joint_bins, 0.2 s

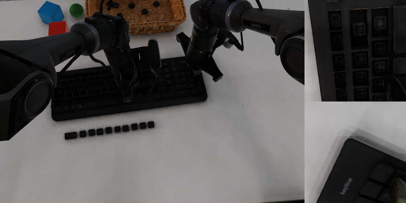R joints 24 132 -94 -3 57 87, 402 -137 34, -3 -1 -100, -89 -46 3, 3. L joints -32 134 -95 -7 51 60, 379 45 37, -1 -10 -99, -100 -4 1, 13. Camera 7 26 684, 44 -5 -90, -11 -99 0

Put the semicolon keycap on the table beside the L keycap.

128 128 128 128 128 128 9 128 124 127 128 133 127 0
